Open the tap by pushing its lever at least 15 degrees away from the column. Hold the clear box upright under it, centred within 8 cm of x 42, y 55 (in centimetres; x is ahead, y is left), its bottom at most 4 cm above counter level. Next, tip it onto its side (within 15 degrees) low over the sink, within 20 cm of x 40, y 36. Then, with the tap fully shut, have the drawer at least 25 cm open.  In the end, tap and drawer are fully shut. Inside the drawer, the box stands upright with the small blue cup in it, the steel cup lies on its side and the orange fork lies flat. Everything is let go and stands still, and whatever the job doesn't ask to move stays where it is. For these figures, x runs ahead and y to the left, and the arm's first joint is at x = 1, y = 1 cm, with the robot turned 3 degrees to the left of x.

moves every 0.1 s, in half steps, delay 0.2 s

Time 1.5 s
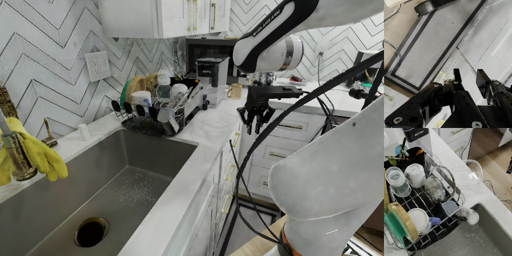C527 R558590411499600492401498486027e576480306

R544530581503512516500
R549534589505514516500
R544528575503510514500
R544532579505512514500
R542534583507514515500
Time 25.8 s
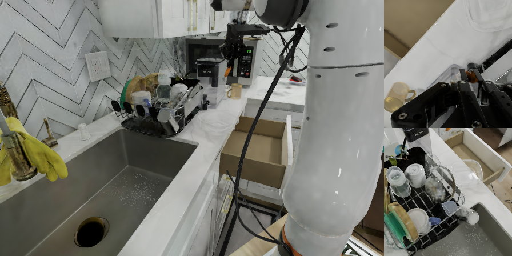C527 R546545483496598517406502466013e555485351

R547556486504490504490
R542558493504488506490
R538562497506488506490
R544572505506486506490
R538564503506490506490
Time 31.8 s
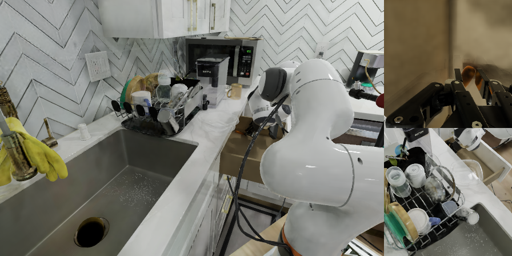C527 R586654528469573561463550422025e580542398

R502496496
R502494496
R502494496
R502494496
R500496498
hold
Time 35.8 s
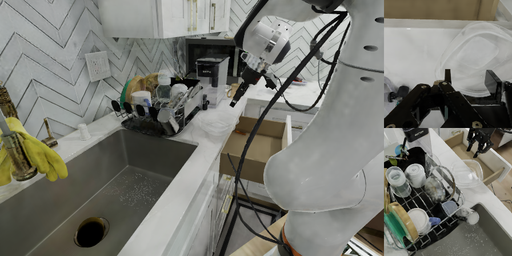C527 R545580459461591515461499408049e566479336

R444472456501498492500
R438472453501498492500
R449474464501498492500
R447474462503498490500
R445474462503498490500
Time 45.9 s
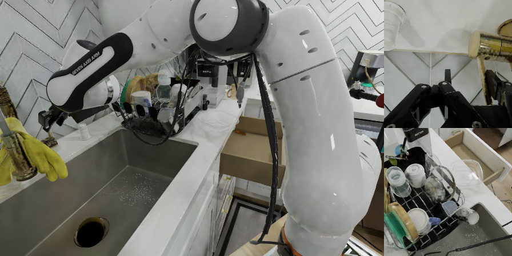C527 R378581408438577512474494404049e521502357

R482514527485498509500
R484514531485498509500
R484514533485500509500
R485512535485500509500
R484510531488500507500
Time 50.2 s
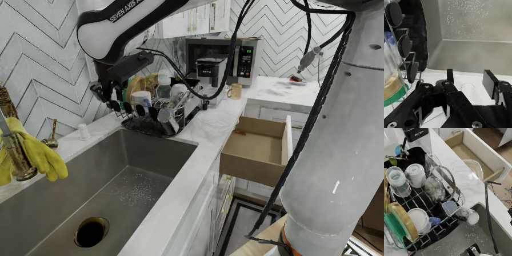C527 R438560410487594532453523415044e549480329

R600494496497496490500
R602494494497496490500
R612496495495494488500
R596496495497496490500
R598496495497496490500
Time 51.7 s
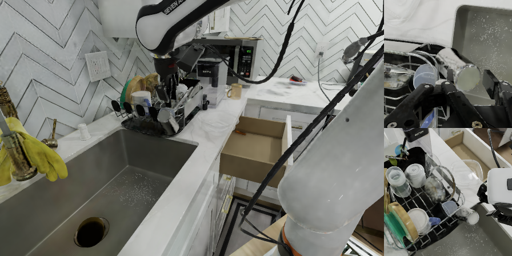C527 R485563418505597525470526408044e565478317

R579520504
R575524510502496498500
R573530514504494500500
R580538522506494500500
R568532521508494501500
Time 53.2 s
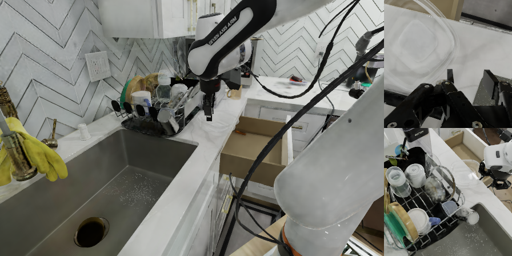C527 R520581429507597522480523405044e570478315

R523516510506498502500
R521514510506498502500
R519514511506498502500
R519514511506498502500
R517512509506498502500
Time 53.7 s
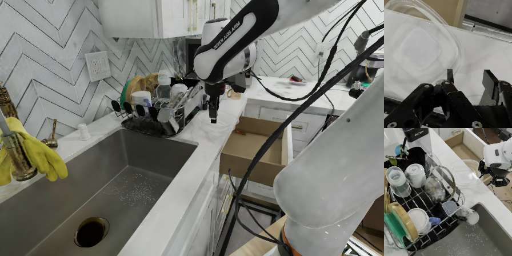C527 R524584430506597522481523405044e570478316

R513510507508498501500
R508506505508500501500
R506504504506500502500
R504502504506500500500
R504502504506500502500
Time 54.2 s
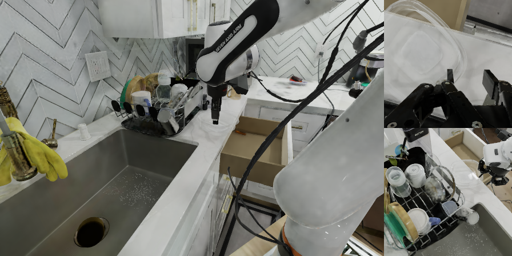C527 R526586431506597522482523404044e570478317

R504502502
R504502500
R504498498
R502496496
R500494496
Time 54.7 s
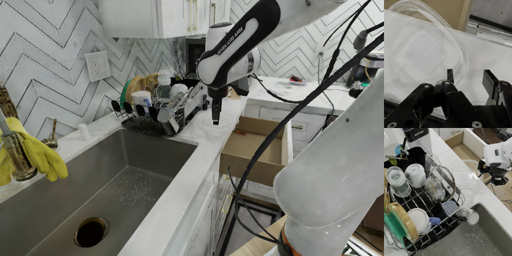C527 R526587432505597524483525405044e571478317

R500494496
R500496496
hold
hold
hold
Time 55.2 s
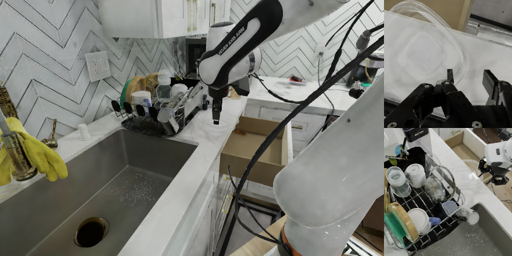C527 R526586432505597525482526405044e571478316

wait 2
R498524506
R501542512
R501556516
R501550518
R502546520
R502540522
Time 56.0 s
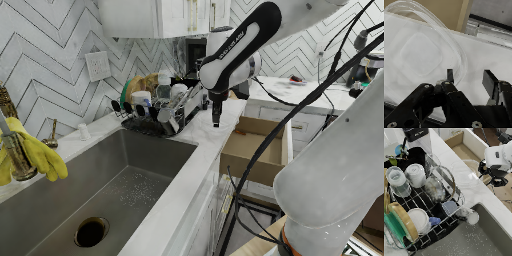C527 R526590431505597525482526405044e570478317

R502536522
R504534520
R503530518
R503528518
R503528518
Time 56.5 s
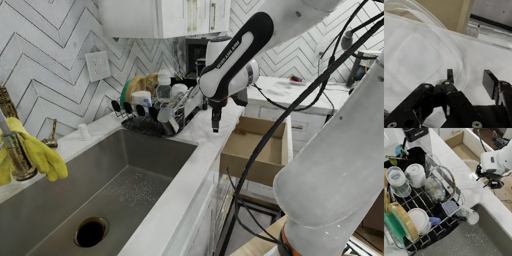C527 R527596433505597525482525405044e568478322

R503528518
R503522516
R503518514
R503512512
R503508512502500500460
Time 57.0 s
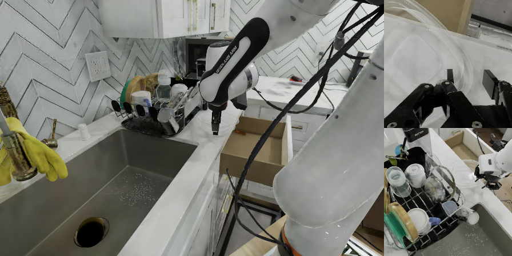C527 R527599434505597525482525405044e566478325

R503506512502500500460
R503506512500500500460
R503508508500502498467
R503506508500500498477
R500504506500500498481
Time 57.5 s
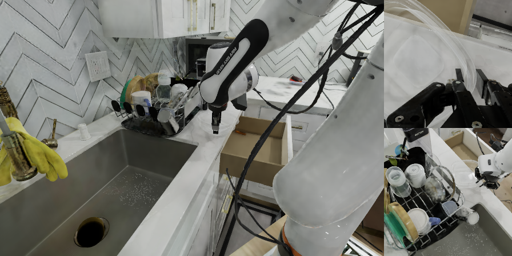C527 R527600434505597525482526405021e566478325

R500504504500500500481
R500504504498500500481
R500504502
hold
R500504498
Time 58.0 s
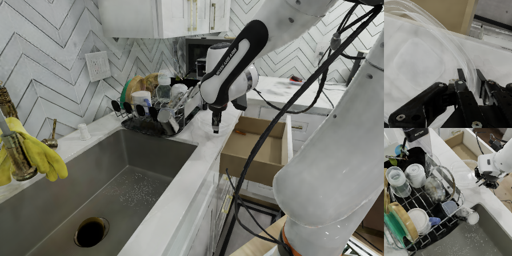C527 R527600435505597526482526405018e566478326

R500504496
R500504496
R500504496
R500504496
R500504496
R500504494
R500504494
R500504494
R500504494
R503470488
R504438480
R494432452498502498490
R480428425496504498490
R471438410
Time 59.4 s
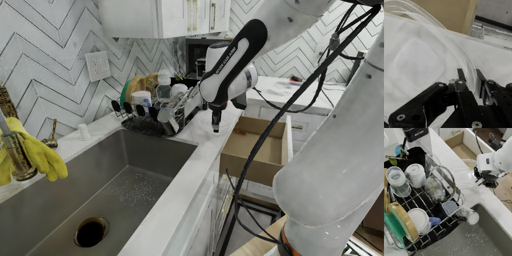C527 R527599436506597525481526405018e566478325

R464454394496506498490
R463468384496506498490
R463476379496508498490
R472480398496506500490
R472480398496506500490
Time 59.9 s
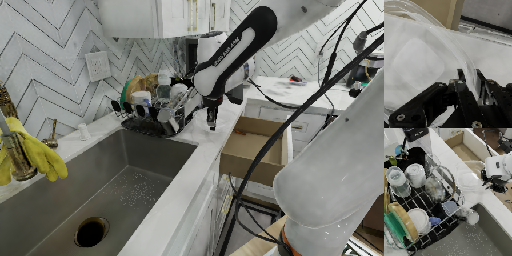C527 R522592425509597524480525405018e569478316

R472480394496506500490
R467480384494508500490
R472480398496506500490
R472480398496506500490
R470480396496506500490
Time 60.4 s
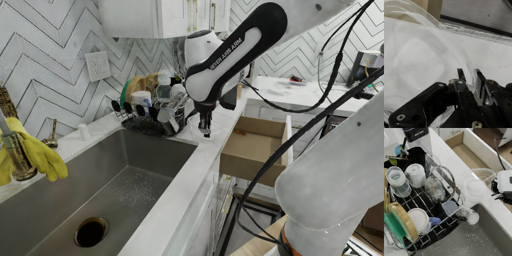C527 R515591410512597522477525406018e572479308

R465482386494508500490
R473482404496506500490
R469484404496504500490
R465486404
R458488397496504500490
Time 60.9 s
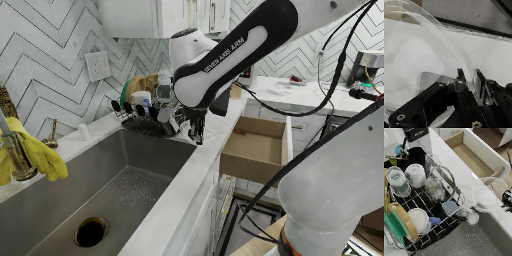C527 R508590396514597521475524406018e575480302

R469488416
R464490419496502498490
R458490421
R445492414
R454490429
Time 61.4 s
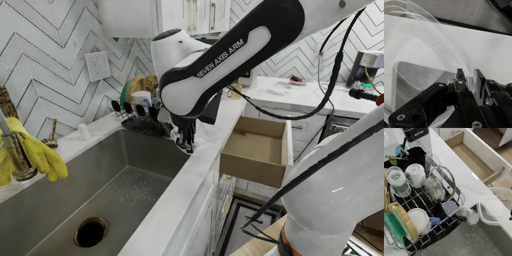C527 R500590384515597521475524406018e576481301

R447492434494498498490
R439494436494498498490
R427498431494496496490
R441498440494498496490
R435500443494496496490
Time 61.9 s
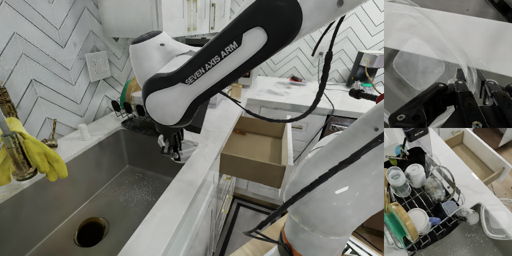C527 R490591375514597522476525406018e575480302

R430502445494496496490
R417502444494494496490
R430500451494496498490
R430504449496494498490
R428506449498492498490
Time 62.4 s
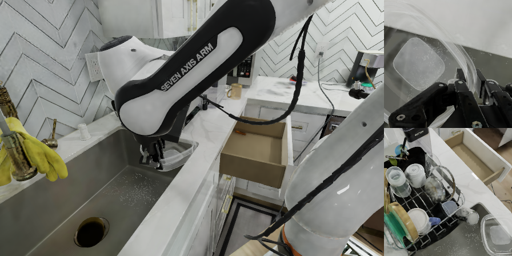C527 R477593367514597522481524405018e567479307

R419508444498490498490
R434504455500490498490
R434508453500488500490
R432514451502486502490
R425518442502484504490
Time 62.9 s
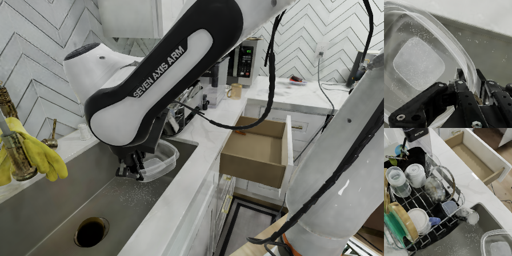C527 R465596359514597520486522404018e559478313

R442512450502486502490
R446516446502484502490
R445520442502482504490
R441526434504480506490
R454520443502484504490
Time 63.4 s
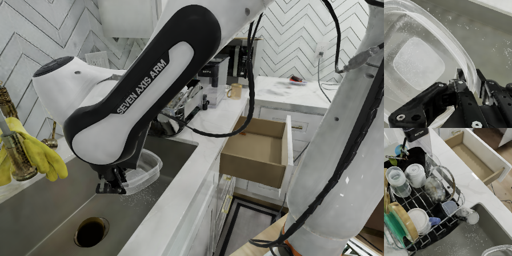C527 R454601351510597522495522403018e551479319

R455524439502482506490
R455526437502478506490
R451530432505476508490
R459524439504480506490
R455524439502478506490
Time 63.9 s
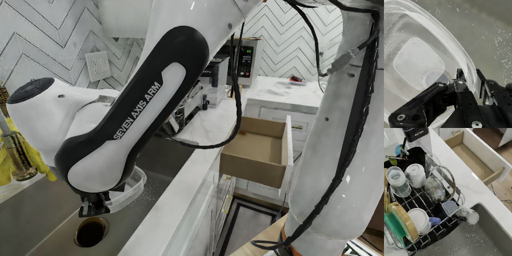C527 R445608341504597523506523403018e544481323

R447524440502474506490
R443522440502472506490
R436518445502468504490
R432512455502466502490
R435506465502468502490
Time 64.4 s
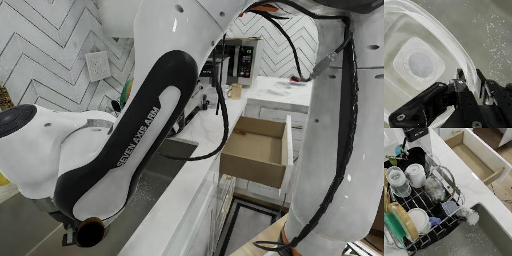C527 R437614331496597524521524405018e537483327

R450500476502474502490
R457494483502476500490
R463490487504476500490
R465486489504478500490
R469486490504478500490
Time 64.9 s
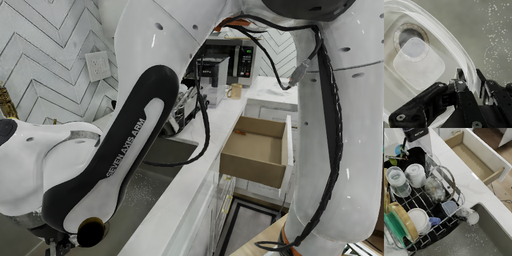C527 R427617326492597523534524409018e529487331

R473486490504480500490
R475486492504482500490
R475486490504482500490
R475486490504482500490
R481486491504486500490
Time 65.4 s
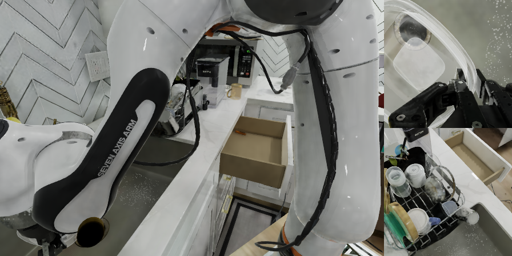C527 R422617325490597522542524413018e526489333

R487486493504488500490
R494486494504492500490
R496484494504492500490
R498484494504494500490
R498484494504494500490
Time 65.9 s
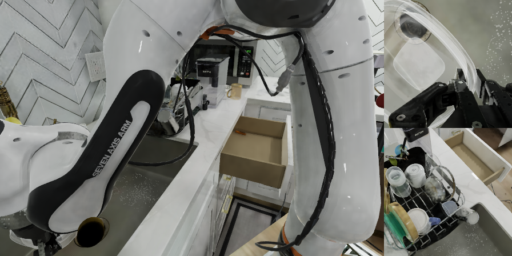C527 R420618324489597521546524414018e525490334

R500486496504494500490
R502488500
R504490504
R507492508
R507492508
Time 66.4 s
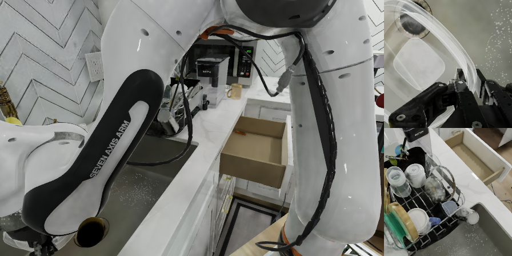C527 R419617323488597521549524416018e525490334

R509496507
R508498503
R506500502
R506502500
R506504498
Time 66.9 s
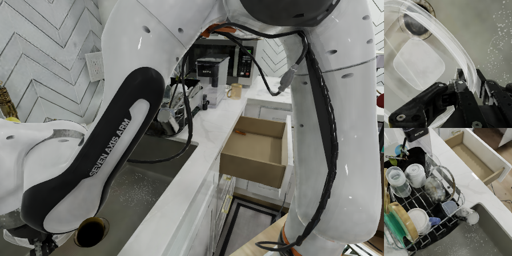C527 R419615324488597522549526417018e525490333

R504502498
R504502498
hold
hold
hold
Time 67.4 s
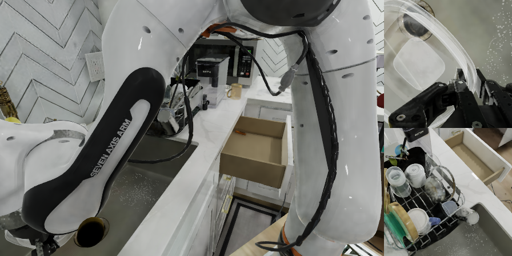C527 R420616324488597523549525417018e525489332

R500502498e499498492
R502502498e500496476
R500500496e503492462
R498496494e505492461
R496494494e506494473
R498496498
hold
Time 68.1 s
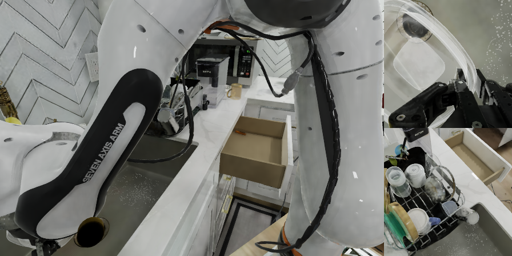C527 R420615324489597523548525416018e526489328

R500508504
R500510502
R500510500
R498506498
R498504496
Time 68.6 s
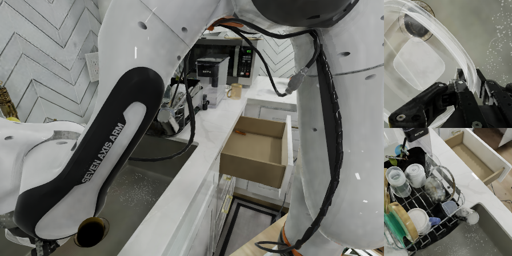C527 R420615324488597523548526416018e527488327

R496504496
R498504498
R498504498
R496504500
R498504500
R496502500
R496502500
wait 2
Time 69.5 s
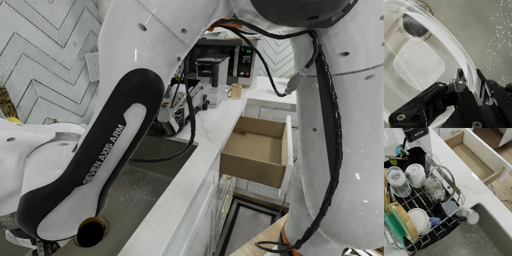C527 R420615324488597522549525416018e526488327

R496498500
R496498500
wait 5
R517492489488508501490
R532482477476518500490
R546474470464522501490
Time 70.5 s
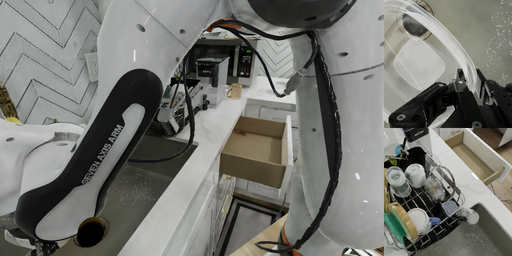C527 R420615323488597521548525416018e526488327

R560464471460524503490
R565460481460524503490
R569458487462524503490
R564458497460520501490
R558460504460518501490
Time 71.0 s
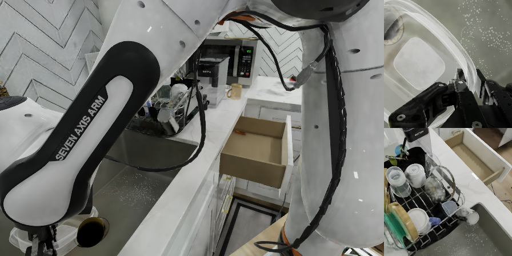C527 R424612317490600498535501406018e531486327

R551460516458514499490
R550462524458512497490
R544460531456508495490
R539458535454506496490
R533456536452504496490
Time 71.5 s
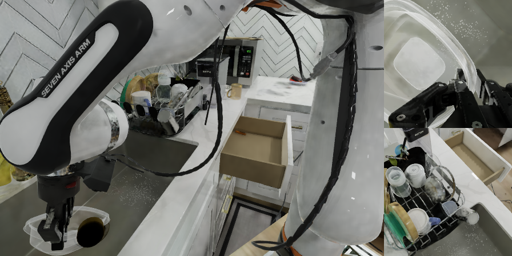C527 R430606317488594470524473407018e539482326

R525454534450504496490
R521452533448504496490
R516454531448504496490
R512458529446504496490
R510462529446502496490
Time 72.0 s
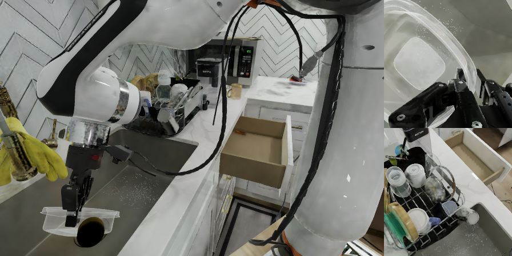C527 R435598325487581443519446418018e541482331

R508462531444502496490
R508462531444504496490
R507460534444504496490
R509458533444504496490
R509456533444502496490
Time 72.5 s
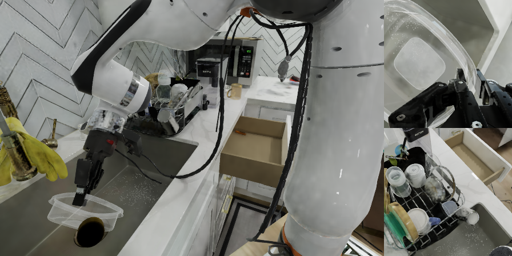C527 R437591332485559421515422439018e537486340

R509454533444502496490
R506466524458500497490
R503478514474500498490
R502486502486498497490
R505484492492496497490
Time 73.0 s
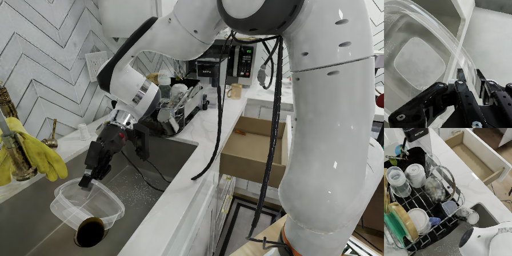C527 R437585338482533407513408464018e533492352

R507482489494496496490
R507484489494496496490
R506488494
R506494496
R504498500
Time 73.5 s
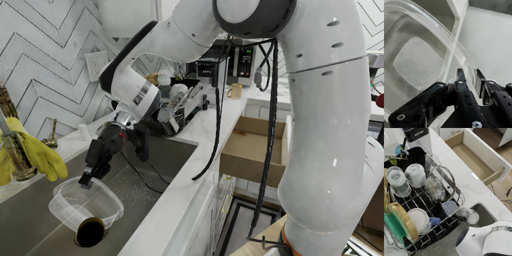C527 R437584338483529406514406468018e532493354

hold
hold
hold
hold
hold
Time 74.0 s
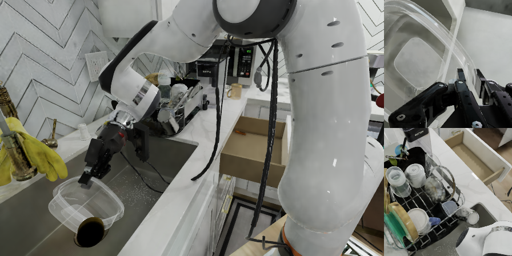C527 R438583338484528406512406470018e532493354

hold
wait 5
R519490511518500497490
R538480523533502491490
R555468534549504486490
R563460539559506485490
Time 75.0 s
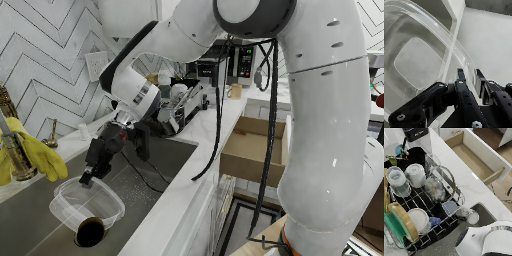C527 R439583338484530406512406469018e533492353

R571458539565508485490
R575460536567510485490
R579466536565510485490
R581472538565510487490
R588480543561510487490
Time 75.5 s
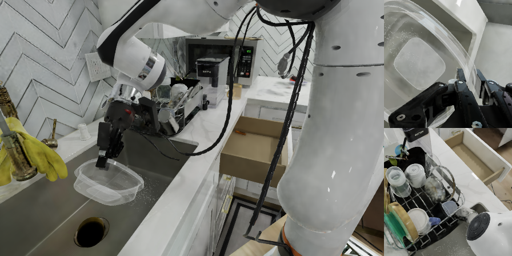C527 R448576346489558419503419441018e544484340

R592488547559510489490
R569494535544510493490
R571500537542510495490
R575506542540510495490
R571508543538508497490
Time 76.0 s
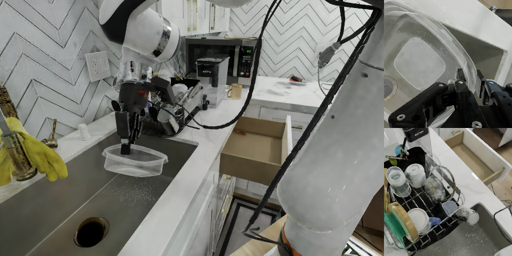C527 R462572353494581442494442419018e556478323

R578510546536510497490
R582512548536510497490
R586514550538510497490
R590516551536510497490
R592518551536508499490
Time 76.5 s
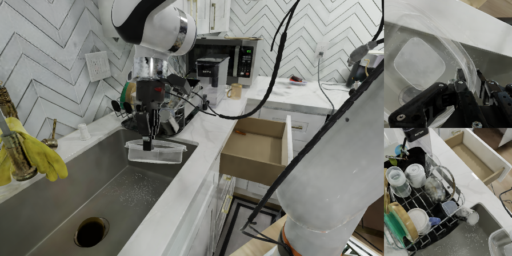C527 R474573361497591458488458410018e563478313

R592518551536508499490
R573514541530506502490
R573514541528506502490
R576516546528506502490
R584518554530506500490
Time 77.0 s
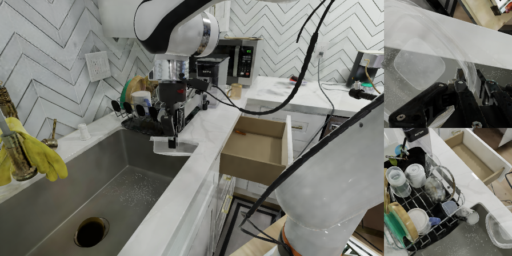C527 R489577369500597474482475405018e570480303

R570516545526506502490
R570516545526504502490
R572516547526504502490
R580516554528504500490
R568514545522502502490
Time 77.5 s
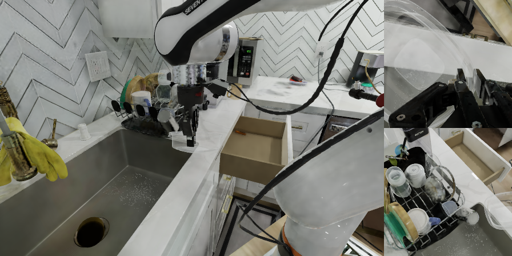C527 R502580377503599486477487404018e574482296

R568514547522500502490
R568514551522500502490
R577516558524500502490
R564514549520498504490
R564514551518498505490
